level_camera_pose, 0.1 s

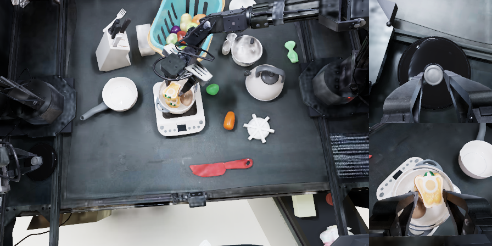R -36 725 267, -43 78 -46, -75 -2 66, 40. L -467 792 56, 61 77 19, 32 -2 -95, 26. Camera 828, -1 98 22, 100 1 0
R491681317457578454425498566040 L383698264561577519532498405026

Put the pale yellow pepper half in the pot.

R491684315459579453424499565020 L383698264561577519532498405010
